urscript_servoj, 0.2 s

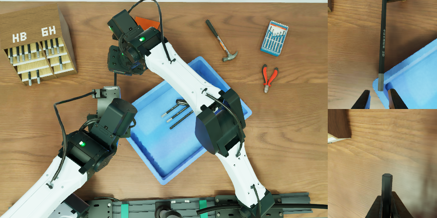R joints 40 138 129 -56 -16 44, 418 136 122, 12 49 -86, 1 -87 -49, 7. L joints -39 62 44 -38 -23 -31, 261 137 161, 63 3 -78, 2 -100 -2, 18. Camera 30 30 885, 32 -4 -95, -3 -100 3
servoj([0.6930, 2.4072, 2.2533, -0.9757, -0.2822, 0.7608]) # right
rq_move(236) # right
servoj([-0.6739, 1.0812, 0.7657, -0.6632, -0.4055, -0.5364]) # left
rq_move(209) # left

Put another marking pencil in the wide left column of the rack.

rq_move(255) # right
servoj([-0.6613, 1.0831, 0.7515, -0.6443, -0.3887, -0.5206]) # left
rq_move(212) # left
